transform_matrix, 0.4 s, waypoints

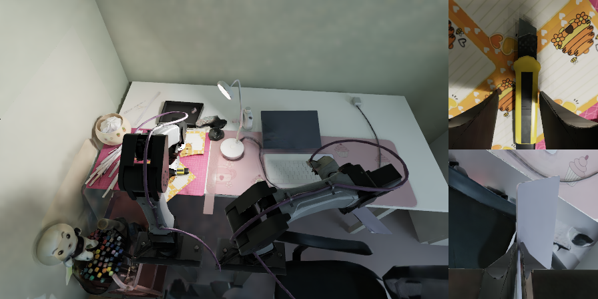R 140 -395 163, 44 -18 -88, 51 -75 41, 3. L 271 198 24, -7 49 -87, 99 12 -1, 42. Camera -163 -49 856, 55 4 -83, 8 -100 1
right matrix: 0.738 0.515 0.436 0.140 0.632 -0.755 -0.178 -0.395 0.238 0.407 -0.882 0.163; gripper: 0.003
left matrix: -0.100 0.992 -0.074 0.271 0.861 0.124 0.493 0.198 0.498 -0.015 -0.867 0.024; gripper: 0.042

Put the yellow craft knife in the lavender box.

right matrix: 0.738 0.514 0.437 0.140 0.632 -0.754 -0.179 -0.395 0.238 0.408 -0.882 0.163; gripper: 0.000
left matrix: -0.085 0.994 -0.067 0.281 0.863 0.108 0.493 0.197 0.497 -0.016 -0.867 0.023; gripper: 0.000
